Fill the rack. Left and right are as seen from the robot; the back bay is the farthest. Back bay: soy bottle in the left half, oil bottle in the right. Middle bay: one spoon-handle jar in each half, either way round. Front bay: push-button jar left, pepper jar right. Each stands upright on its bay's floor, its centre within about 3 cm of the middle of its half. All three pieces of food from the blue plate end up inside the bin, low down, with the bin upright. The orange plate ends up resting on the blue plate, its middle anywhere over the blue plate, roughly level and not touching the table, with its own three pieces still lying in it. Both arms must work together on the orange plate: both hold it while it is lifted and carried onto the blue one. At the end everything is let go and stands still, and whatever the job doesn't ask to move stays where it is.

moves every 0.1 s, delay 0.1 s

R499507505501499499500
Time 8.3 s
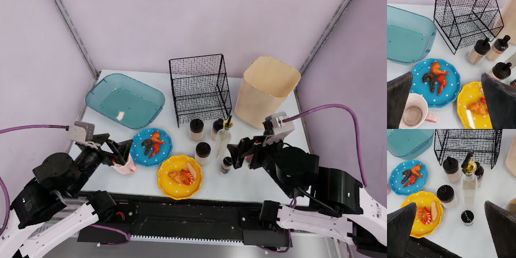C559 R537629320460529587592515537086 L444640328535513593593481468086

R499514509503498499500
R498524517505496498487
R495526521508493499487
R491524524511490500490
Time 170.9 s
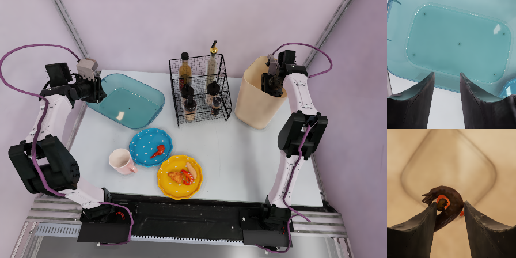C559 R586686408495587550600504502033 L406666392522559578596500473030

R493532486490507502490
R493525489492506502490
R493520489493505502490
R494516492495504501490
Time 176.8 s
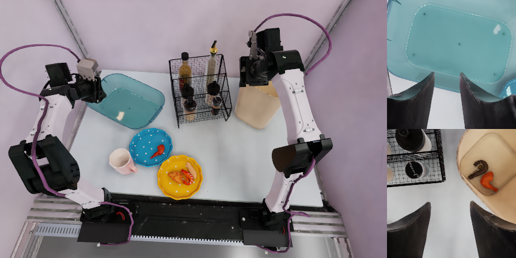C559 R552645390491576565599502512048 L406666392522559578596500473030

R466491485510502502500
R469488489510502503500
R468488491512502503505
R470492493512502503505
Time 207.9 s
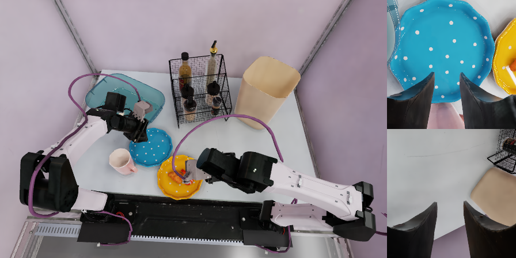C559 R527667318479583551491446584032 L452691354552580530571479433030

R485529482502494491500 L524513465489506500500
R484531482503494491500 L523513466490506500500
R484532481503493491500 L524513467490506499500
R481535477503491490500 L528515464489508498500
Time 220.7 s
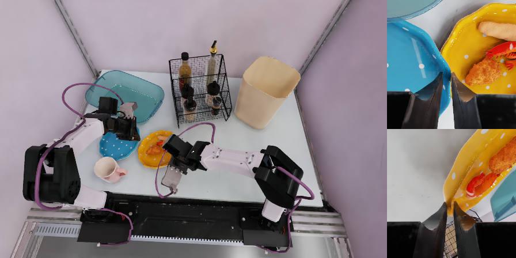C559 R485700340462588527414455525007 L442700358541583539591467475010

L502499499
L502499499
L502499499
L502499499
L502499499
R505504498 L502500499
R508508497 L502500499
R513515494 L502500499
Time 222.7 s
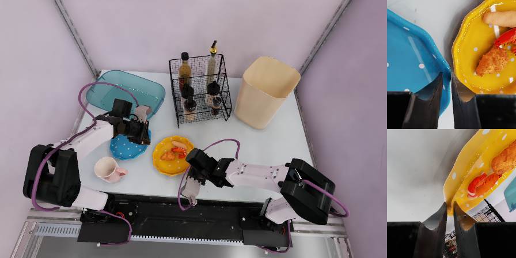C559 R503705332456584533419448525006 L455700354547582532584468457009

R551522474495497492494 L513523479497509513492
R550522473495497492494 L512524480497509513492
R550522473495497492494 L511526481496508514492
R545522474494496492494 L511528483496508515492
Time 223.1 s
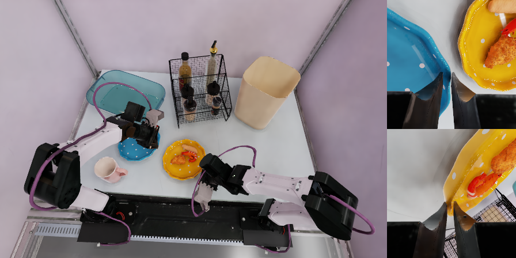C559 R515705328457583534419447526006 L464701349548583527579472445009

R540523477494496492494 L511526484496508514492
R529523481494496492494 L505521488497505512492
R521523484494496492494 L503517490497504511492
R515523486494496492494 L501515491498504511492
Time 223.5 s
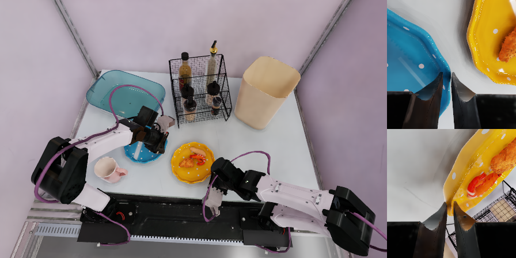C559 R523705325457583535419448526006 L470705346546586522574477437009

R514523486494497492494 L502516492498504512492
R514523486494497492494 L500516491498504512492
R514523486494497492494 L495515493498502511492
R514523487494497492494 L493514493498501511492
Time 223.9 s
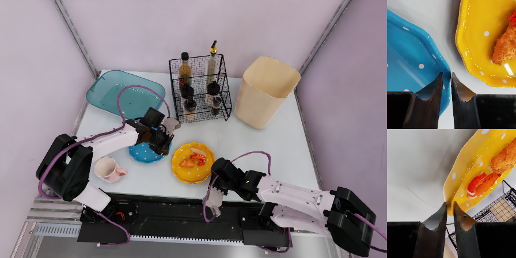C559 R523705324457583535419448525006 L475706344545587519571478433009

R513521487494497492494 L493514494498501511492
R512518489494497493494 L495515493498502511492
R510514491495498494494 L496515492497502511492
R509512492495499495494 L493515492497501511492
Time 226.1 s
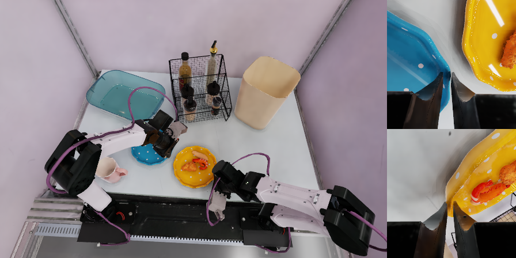C559 R526710321461588528415454525006 L477709343538591517568484429009

L496502497
L497502497
L497502497
L498502497
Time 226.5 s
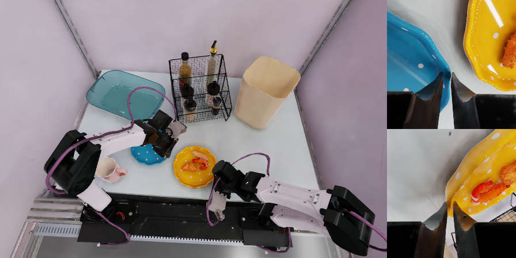C559 R526710321461588528415454525006 L476709343538591517569484429009

L498502497
L498502497
L498502497
L499502498
L499502498
L499502498
L499502498
L499502498
L499502498
L499502498
L499502498
L499502498499500501521
L499502498499500501521
L499502498499500501518
L511492511505501495500
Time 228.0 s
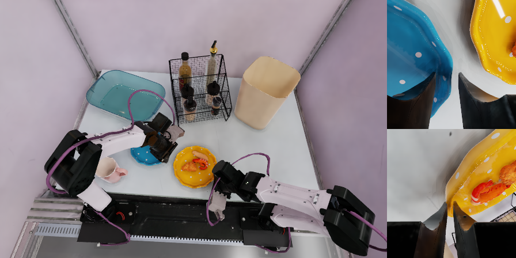C559 R526710321461588528415454525006 L472712339533594512570485431027

L512492513505501495500
L512492513505501495500
L511492512505501495500
L511485512505501495500
L511477512505501495500
L512469509506496494500
L512461506507492493500
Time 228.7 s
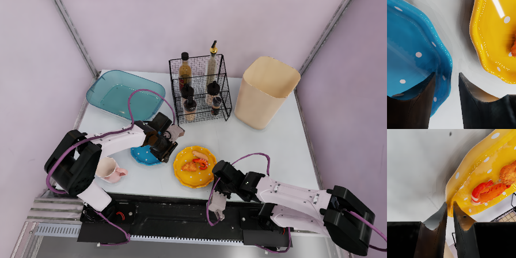C559 R526710321461588528415454525006 L473711339533594512571485431028

L511466500508486491500
L512472497510481489500
L512483493510478488500
L511492491509476488500
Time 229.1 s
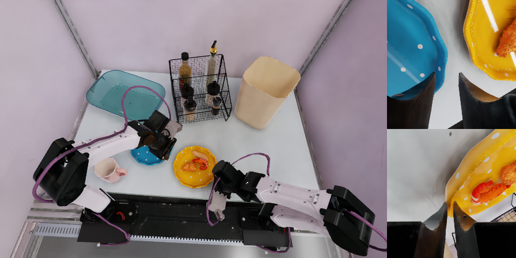C559 R526710321461588528415454525006 L473704338535591521578484440028

L513492496511474487500
L515489501513473486500
L517486502514473485500
L517485503514472485500
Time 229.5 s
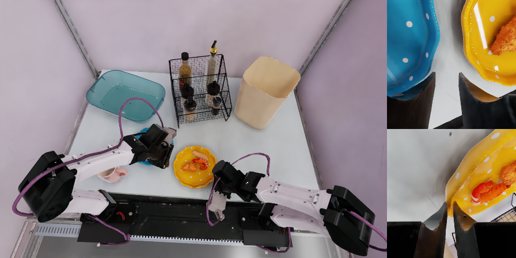C559 R526710321461588528415454525006 L474707332534588532588481457028

L516485503514472485500
L514486503513471485500
L513488505513471484500
L513490506513471484500
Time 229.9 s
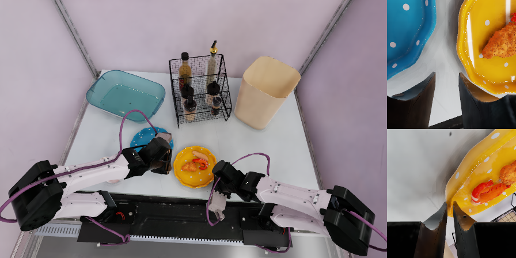C559 R526710321461588528415454525006 L476707328532583546594477476028

L513493514511477486500
L513494519510483489500
L513495523508489491500
L512498521507493493500
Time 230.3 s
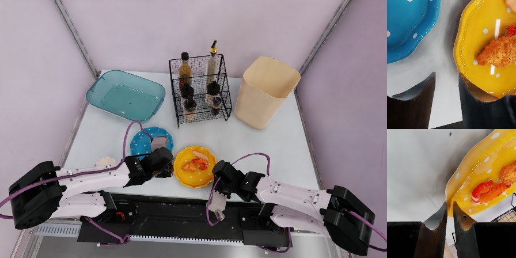C559 R526710321461588528415454525006 L478708328528578556596472491028

L511497518506495493500
L509498516506496495500
R497499499 L507501514505497496500
R496499498 L506503513504498497500
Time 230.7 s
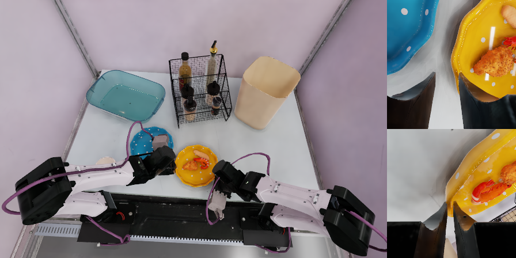C559 R527710322463588530415455528006 L481709331529575559595469493028

R495499497500497501494 L504504511502498498500
R495499497500497501494 L501504507
R496499498500497501494 L500501504
R496499498500497501494 L499499503
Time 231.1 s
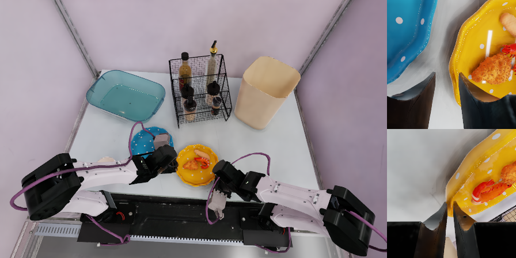C559 R528710322463588530415455528006 L482710334529574561594467495028

R496499498 L499499503
R497499499 L500498503
R498499499 L501497502
R498499500 L501497502
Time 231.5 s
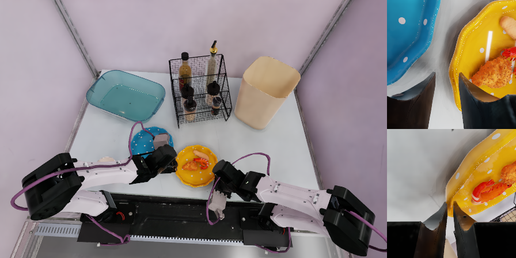C559 R527710322462588529415455526006 L481711334528574560594468496028

L502496502
L502496502
L502496502
L502496502
L502496502
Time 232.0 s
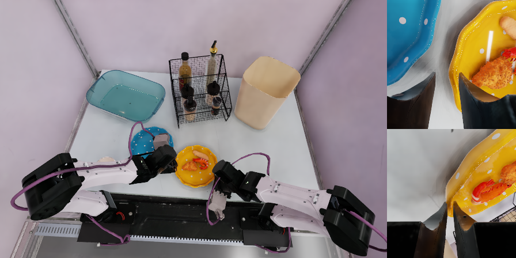C559 R527710321462588529415455526006 L481711334528574561595468495028

L501497502
L501497501
L500498501
hold
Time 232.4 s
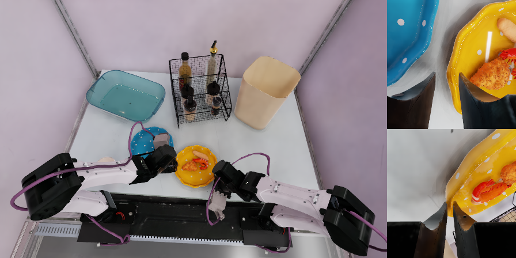C559 R527710321462588529415455526006 L482710334529574561594467495028

hold
hold
hold
L500500500500500500472
L500500500500500500472
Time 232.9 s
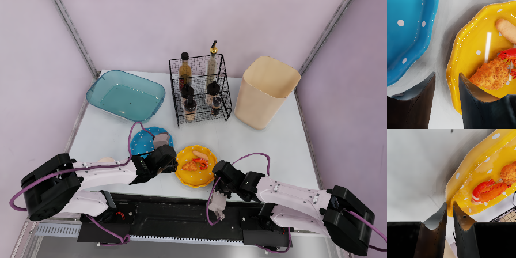C559 R527710321462588529415455526006 L482710334529573561594467495023

L500500500500500500484
L498502499500500501493
L498502499500500501493
L498502500500500501493
R501493501 L498494500
R501486501 L498487500
R493474504 L490477503
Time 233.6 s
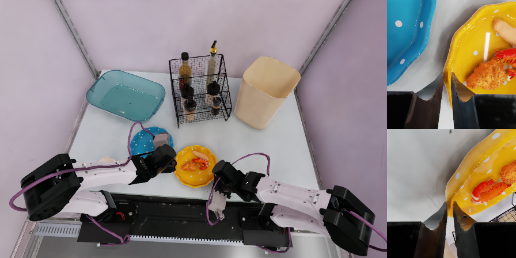C559 R526710321461588529415454525006 L482709334530573562594466494008

R486464508 L484467507
R475464514 L473467514
R468470518 L466472518
R472481515 L471482514499502502493
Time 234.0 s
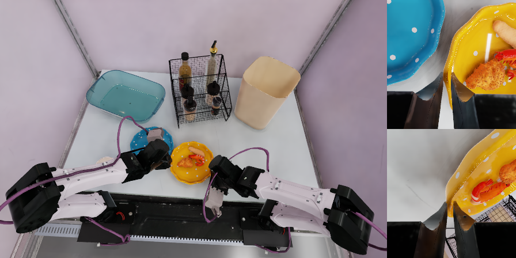C559 R521702324460587528415453524006 L476702336530572563593464496008

R472484515 L471486514499503503493
R471484515 L470486515500504503493
R474484515 L473486514501504502493
R471484517 L470485516502504502493
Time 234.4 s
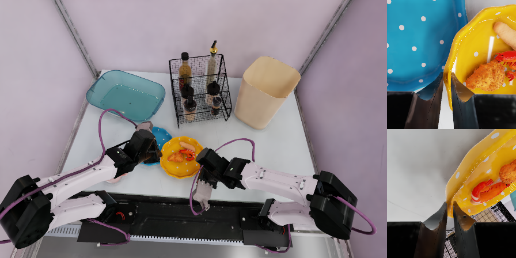C559 R510699328460588527415454525006 L466699341529573562593464499008

R469484518 L469485518502505502493
R474485517501503499494 L474486517502505502493
R471485519501503499494 L471486519502505502493
R470485519502503499494 L470486520503506502493
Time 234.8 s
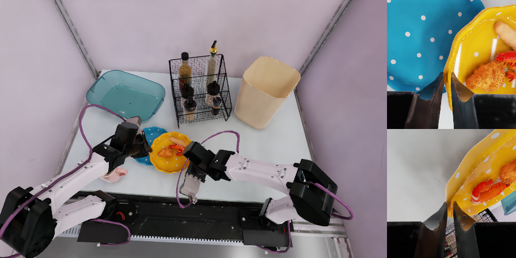C559 R500698332460588526415454524006 L456698345528574561594465500008

R473486518502503499494 L474486518503506502493
R471488519502503499494 L471488520503506502493
R473489519502504499494 L473489521503507501493
R475489519502504498494 L475490521503507501493
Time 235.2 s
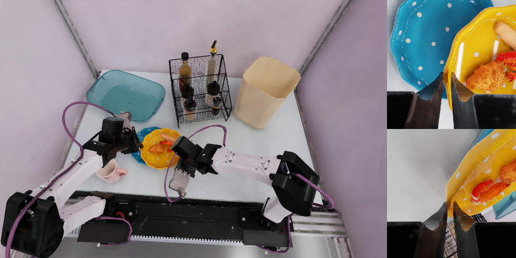C559 R490697337460588525415454524006 L445697349527575561594465501008

R477491519502503499494 L478492520504507501493
R483492516503503498494 L484493518504507500493
R485492516503503498494 L486493517504507500493
R488492516503504499494 L489492517505507500493
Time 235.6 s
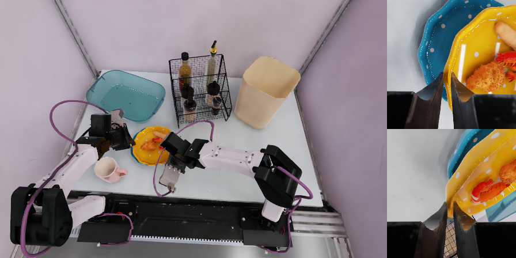C559 R481698340460588524415454525006 L437698352527575560594465502008

R491490516504504499494 L492490517506507500493
R496489514504504499494 L496489516506507500493
R498490514504504499494 L498490516506507501493
R499492514504504499494 L499492516506506501493
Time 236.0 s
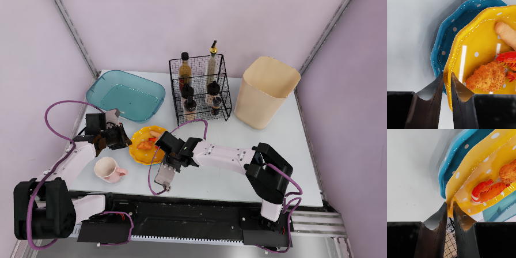C559 R477699341460588524415454525006 L433699353527576559594465502008

R499494514504504499494 L498493516506506501493
R498495515505503499494 L497495516507506501493
R498495514505503499494 L498494515507506500493
R500493513505503499494 L499493514507506500493
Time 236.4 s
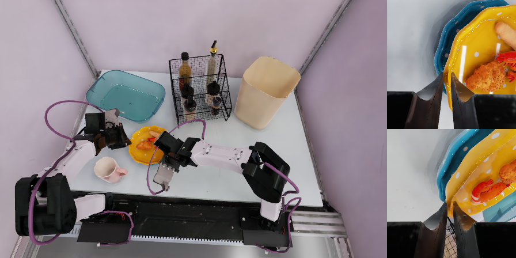C559 R476701342460588524415454526006 L432701354527576559594466502008

R502491512504503498494 L501492513506506500493
R503490512504503498494 L503492513506506500493
R503490512504503498494 L503491513506505500493
R503490512504503498494 L503491512506505500493
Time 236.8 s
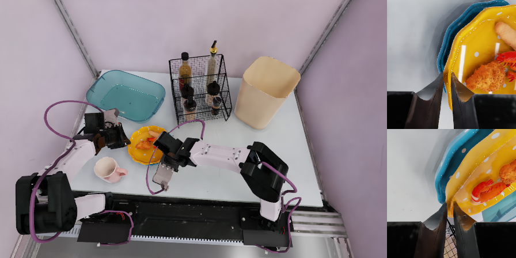C559 R476701342459588524415454526006 L431701355527576559594466501008

R503490511504503498494 L503491511506505500493
R502491509504502499494 L502491510505505500493
R501493506503501500494 L501493507504504501493
R501496504 L501496504502502501493
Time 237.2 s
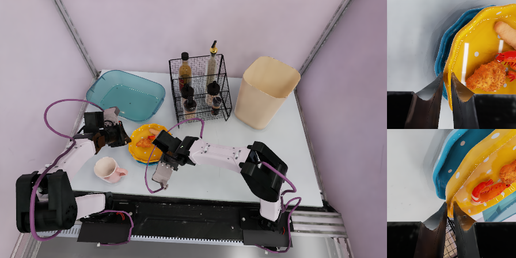C559 R476699344462588527415455526006 L432700357529574561594465497008

R501498501
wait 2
R500504502 L500504501
R500508503 L499508502
R500508502 L499508502
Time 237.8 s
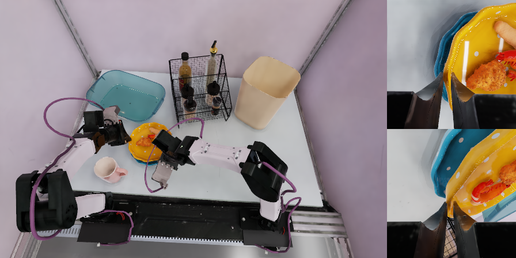C559 R476699344462588528415455526006 L432699358530573562594466495008

R499512502 L499512501
R499514501 L498514499
R499516500 L498516498
R499516499 L498516496
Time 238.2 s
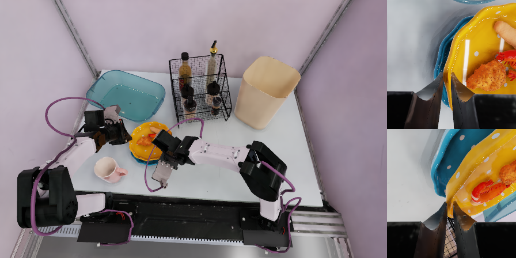C559 R476700345462588529415455526006 L432700359531572562594465494008

R499517498 L498518494
R499518497 L498518494
R499518497 L498518494
R499515497 L498516494
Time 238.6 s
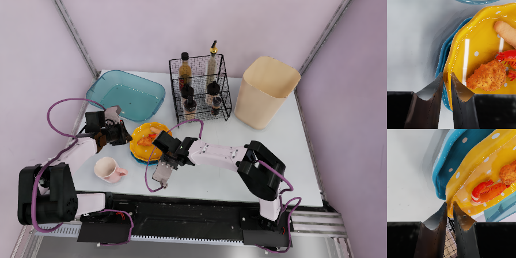C559 R476702346462588530415455526006 L432702360531572563594466493008

R500513497 L498513494
R500511497 L498512493
R500511496 L499511493
R500510496 L499512492497498500493
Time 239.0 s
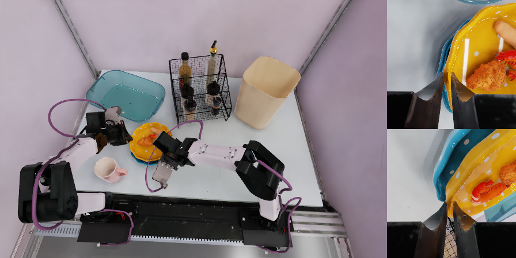C559 R476703346462588530415455526006 L432703360531571563594466493008

R499510496 L499510493497498500493
R499508497 L499508494497499500493
R499505498 L499505495
R499504498 L499505495
